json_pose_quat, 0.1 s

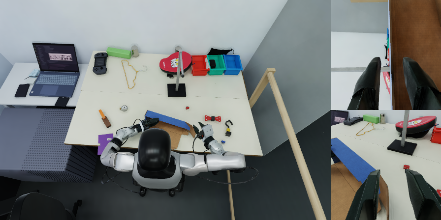R 245 -203 158, 85 49 -18, 50 -87 1, 30. L 291 21 102, 45 -89 -2, -4 0 -100, 25. Camera -186 -34 1072, 49 1 -87, 3 -100 1
{"right": {"position": [0.245, -0.203, 0.158], "rotation": [0.159, -0.742, -0.202, -0.619], "gripper": 0.030}, "left": {"position": [0.291, 0.021, 0.102], "rotation": [0.150, -0.177, 0.692, -0.684], "gripper": 0.025}}

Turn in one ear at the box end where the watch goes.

{"right": {"position": [0.245, -0.209, 0.157], "rotation": [0.161, -0.746, -0.189, -0.617]}, "left": {"position": [0.307, 0.004, 0.103], "rotation": [0.163, -0.183, 0.690, -0.681], "gripper": 0.026}}
